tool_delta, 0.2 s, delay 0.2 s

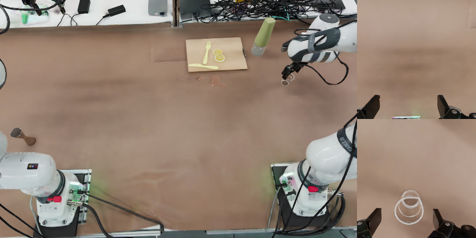R 563 960 716, 0 100 0, 85 -1 52, 79. L -489 599 738, 5 98 -17, 100 -4 5, 85. Camera 1036, -1 90 44, 100 1 0

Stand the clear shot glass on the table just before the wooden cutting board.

R505501524500499500499
